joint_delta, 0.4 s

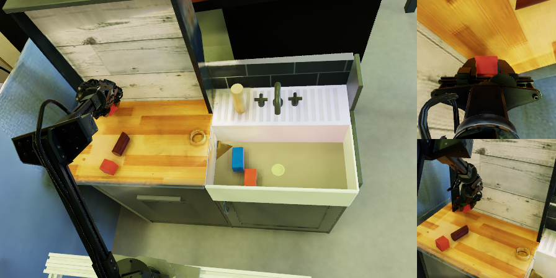R joints 21 43 -7 40 32 -68, 422 218 51, 27 45 -85, -86 51 0, 30. Camera 11 -251 700, 44 24 -87, 15 -97 -19

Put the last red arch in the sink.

R435438582435510551470
